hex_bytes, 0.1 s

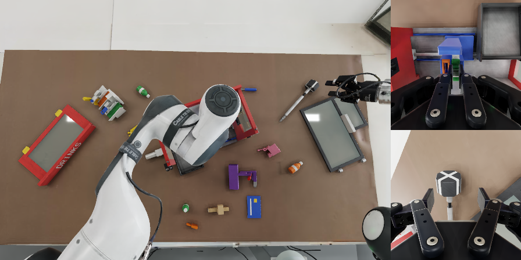R 564 835 296, -61 72 33, 58 69 -44, 63. L 65 746 108, 1 100 -3, -94 0 -34, 12. Camera 890, 2 99 14, 100 -2 0

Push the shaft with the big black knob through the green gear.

800800800800800800474800800800800800800FFC
